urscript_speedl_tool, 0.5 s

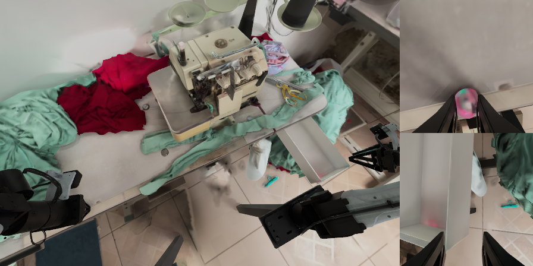R 512 565 143, -57 80 19, 78 45 42, 39. L -336 534 -17, 1 100 4, 98 -1 19, 23. Camera 548, -1 93 38, 100 1 0

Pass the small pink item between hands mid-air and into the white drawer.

speedl(in_tool([0.108, -0.204, -0.058, -0.60, 0.03, -0.27]), a=5) # right
rq_move(103) # right
speedl(in_tool([-0.010, 0.024, -0.109, 0.01, 0.00, 0.00]), a=5) # left
rq_move(209) # left
